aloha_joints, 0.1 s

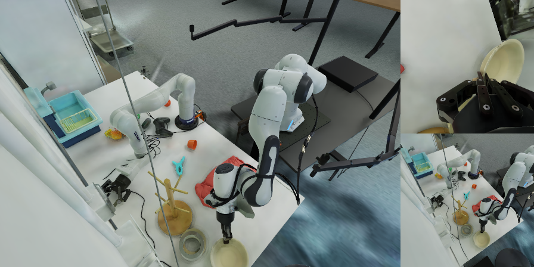R joints 18 52 10 -91 40 162 11, 679 360 53, 21 45 -87, 37 78 50, 7. Camera 912 525 1049, -35 -55 -76, -85 53 0
[0.322, 0.910, 0.172, -1.581, 0.695, 2.827, 0.200, 0.08]

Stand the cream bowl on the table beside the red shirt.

[0.226, 0.746, 0.274, -1.844, 0.790, 2.921, 0.073, 0.00]
